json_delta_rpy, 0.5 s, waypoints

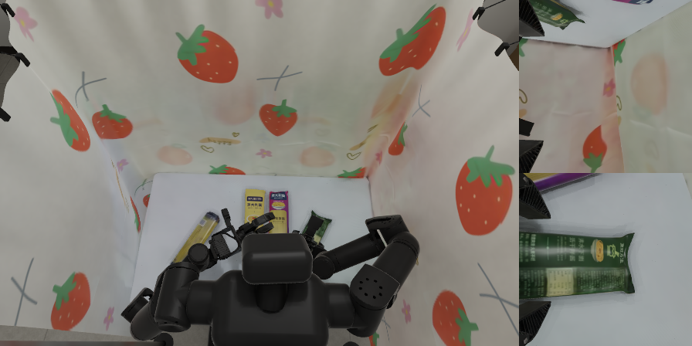R 312 -179 42, 45 -23 -87, -46 -89 0, 91. L 351 -32 179, 50 -86 0, -1 0 100, 108. Camera -83 27 1333, 48 1 -88, 4 -100 1

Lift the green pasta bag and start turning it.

{"right": {"position": {"x": -1.6, "y": 0.5, "z": -32.9}, "rotation": {"roll": 0.0, "pitch": 0.2, "yaw": -0.4}, "grip": 0.53}, "left": {"position": {"x": 0.1, "y": -0.1, "z": 0.2}, "rotation": {"roll": 0.1, "pitch": 0.0, "yaw": 0.1}}}
